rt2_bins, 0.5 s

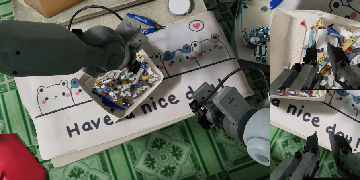R 367 -153 133, 43 32 -84, 72 -69 11, 18. L 506 2 38, 26 -21 -94, -63 -78 0, 17. Camera 131 -9 980, 30 1 -95, 2 -100 0

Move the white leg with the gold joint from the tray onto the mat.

0 128 128 128 128 128 128 208 123 141 163 128 128 128 255
